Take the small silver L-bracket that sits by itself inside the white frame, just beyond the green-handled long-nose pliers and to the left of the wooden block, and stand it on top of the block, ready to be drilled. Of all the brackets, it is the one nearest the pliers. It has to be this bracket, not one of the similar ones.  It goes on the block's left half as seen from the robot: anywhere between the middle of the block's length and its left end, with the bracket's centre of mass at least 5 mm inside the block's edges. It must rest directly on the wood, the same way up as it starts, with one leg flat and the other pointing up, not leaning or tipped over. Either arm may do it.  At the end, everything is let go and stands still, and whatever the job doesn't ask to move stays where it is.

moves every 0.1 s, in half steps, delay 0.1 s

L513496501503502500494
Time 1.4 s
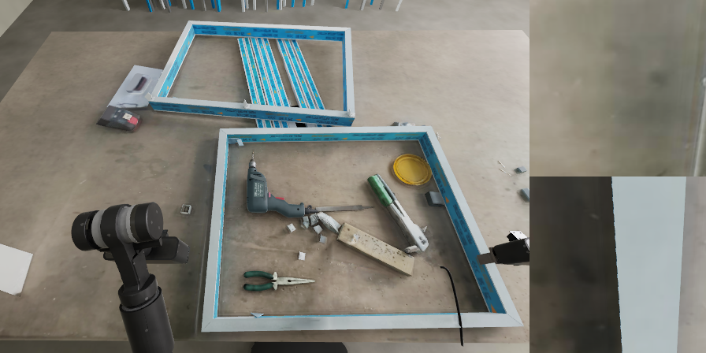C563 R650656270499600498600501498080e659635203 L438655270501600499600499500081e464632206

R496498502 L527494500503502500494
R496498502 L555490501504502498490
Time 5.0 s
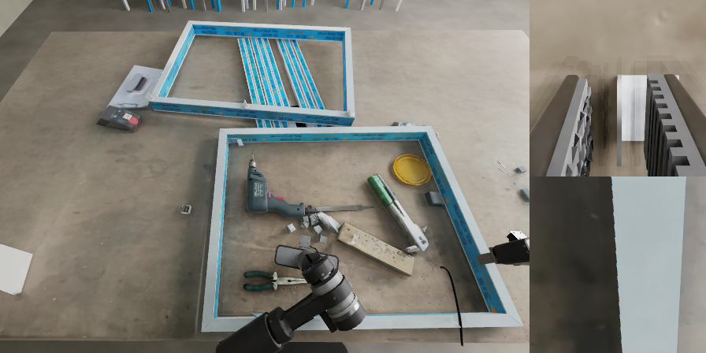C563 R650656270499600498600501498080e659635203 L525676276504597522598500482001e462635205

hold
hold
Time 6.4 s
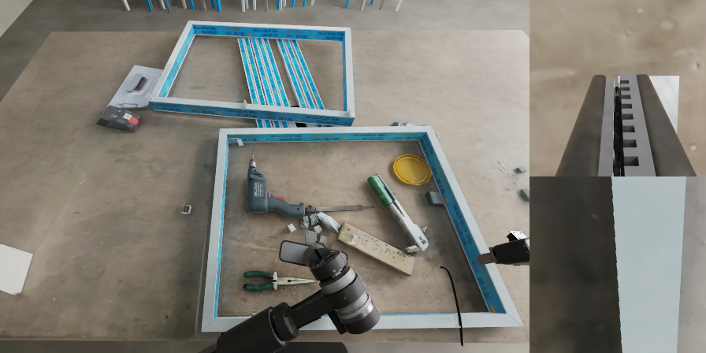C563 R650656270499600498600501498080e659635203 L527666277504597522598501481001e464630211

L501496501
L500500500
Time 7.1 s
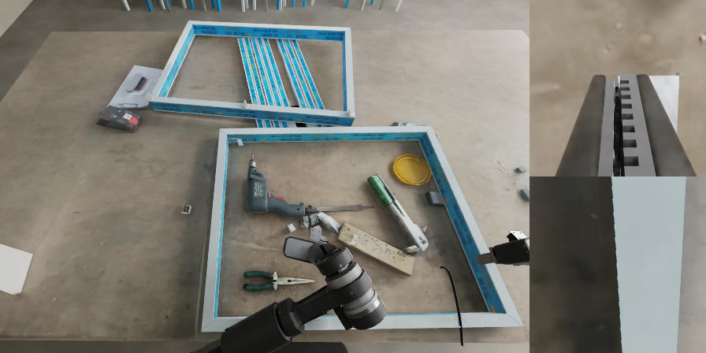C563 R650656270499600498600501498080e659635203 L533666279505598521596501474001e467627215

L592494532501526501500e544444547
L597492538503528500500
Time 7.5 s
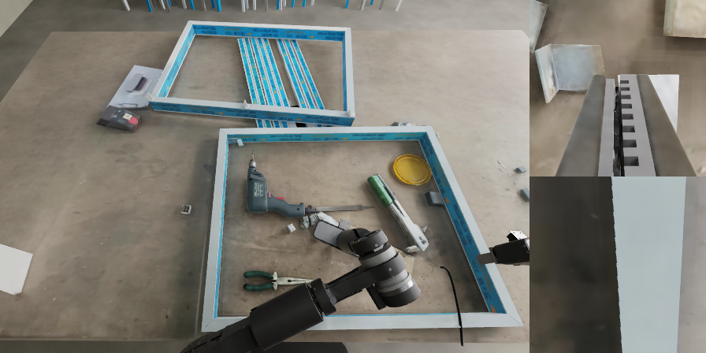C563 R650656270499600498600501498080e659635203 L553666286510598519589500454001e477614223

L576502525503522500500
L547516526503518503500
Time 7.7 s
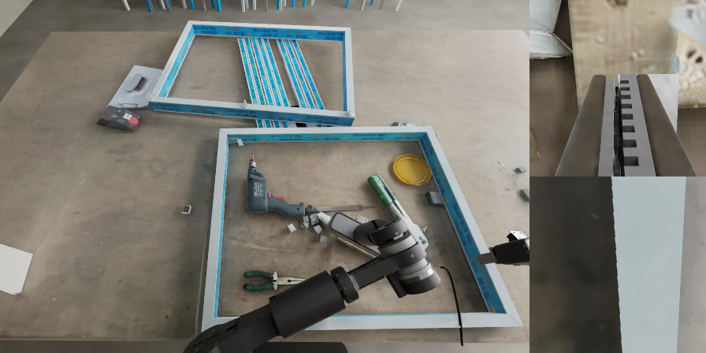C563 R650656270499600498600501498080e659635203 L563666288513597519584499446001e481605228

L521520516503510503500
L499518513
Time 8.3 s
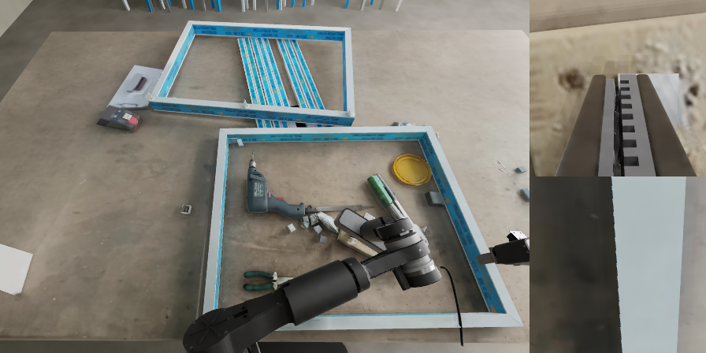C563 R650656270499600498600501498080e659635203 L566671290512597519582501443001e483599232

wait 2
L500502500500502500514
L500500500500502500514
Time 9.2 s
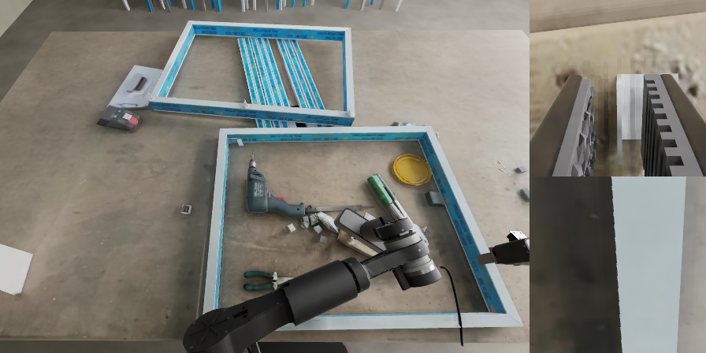C563 R650656270499600498600501498080e659635203 L566671290512597519581501442013e483599232

L497472495500500500512
L492446491500500500531
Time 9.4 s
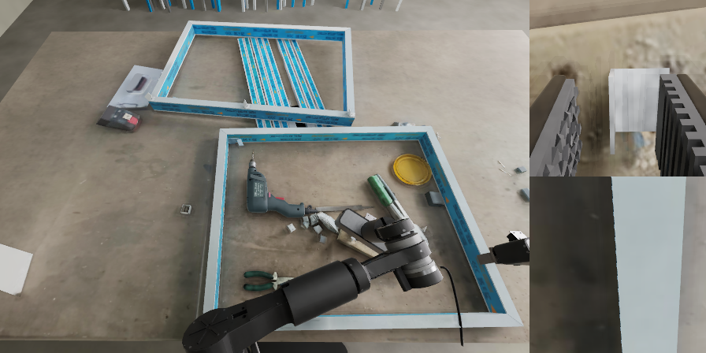C563 R650656270499600498600501498080e659635203 L566668289513597519581501442024e482599232

L491426486500500500528e497514492
L494440492501500499540e505518486
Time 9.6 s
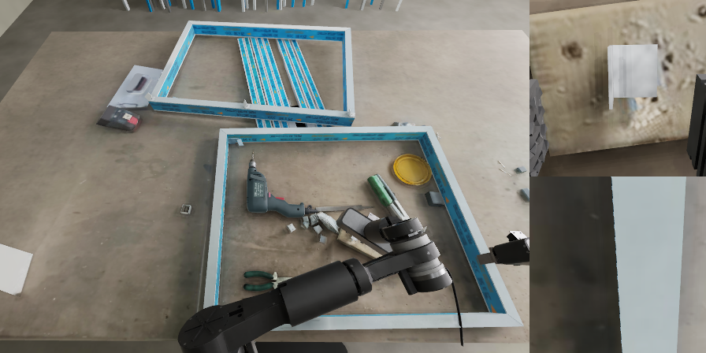C563 R650656270499600498600501498080e659635203 L563660289511597520581503442052e481600232

L504462487498500496529
L501482496499500499513
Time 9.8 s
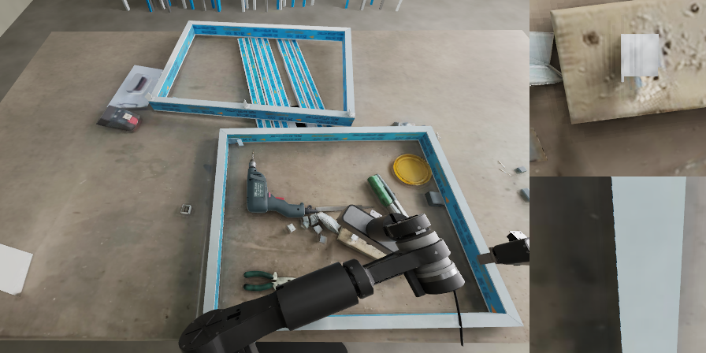C563 R650656270499600498600501498080e659635203 L564656287512597519581501442079e481601231

L500496500
hold
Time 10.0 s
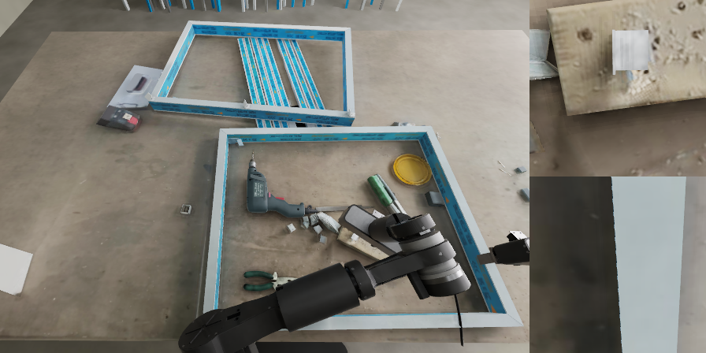C563 R650656270499600498600501498080e659635203 L564656287513597519581501442079e481601231

hold
hold
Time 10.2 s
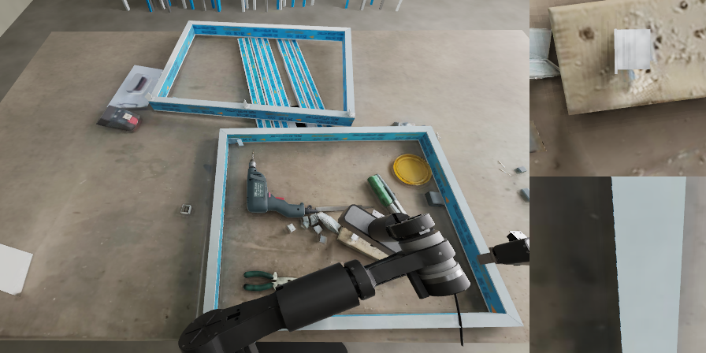C563 R650656270499600498600501498080e659635203 L564656287513597519581501442079e481601231

hold
hold
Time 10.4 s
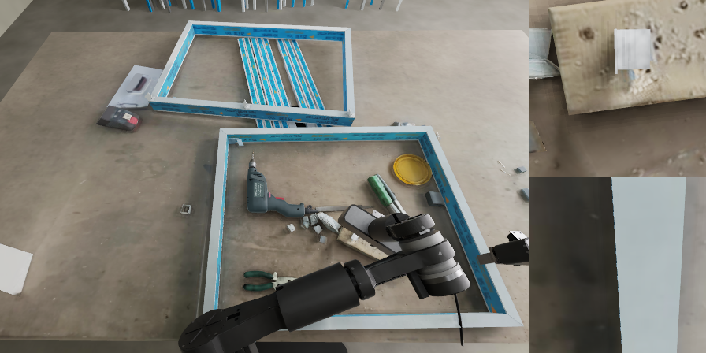C563 R650656270499600498600501498080e659635203 L564656287513597519581501442079e481601231

hold
hold
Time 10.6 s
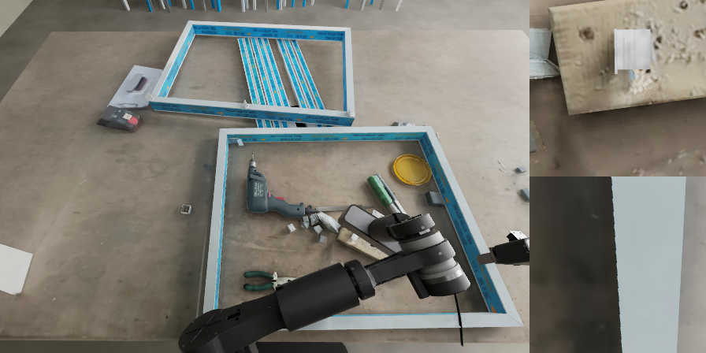C563 R650656270499600498600501498080e659635203 L564656287513597519581501442079e481601231

hold
hold
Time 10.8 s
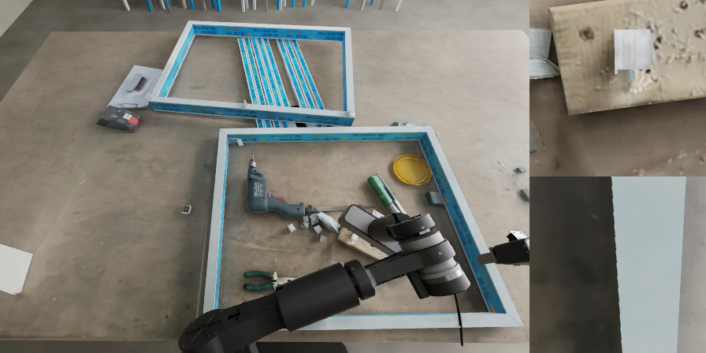C563 R650656270499600498600501498080e659635203 L564656287513597519581501442079e481601231

hold
hold
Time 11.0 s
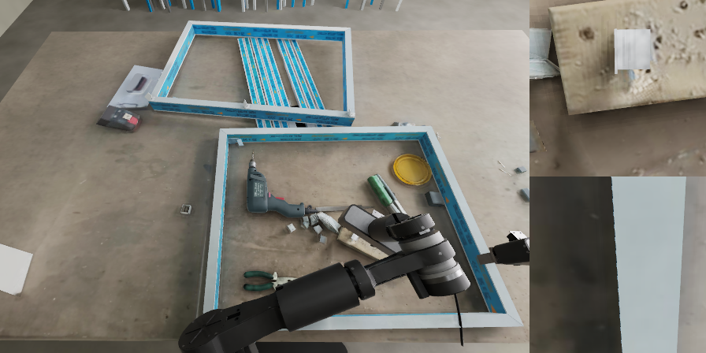C563 R650656270499600498600501498080e659635203 L564656287513597519581501442079e481601231

hold
hold
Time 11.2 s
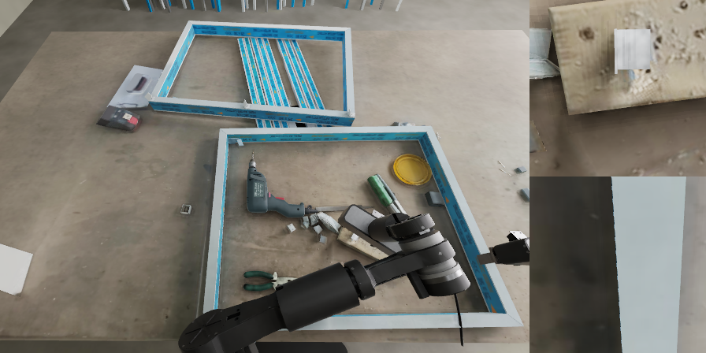C563 R650656270499600498600501498080e659635203 L564656287512597519581501442079e481601231

done
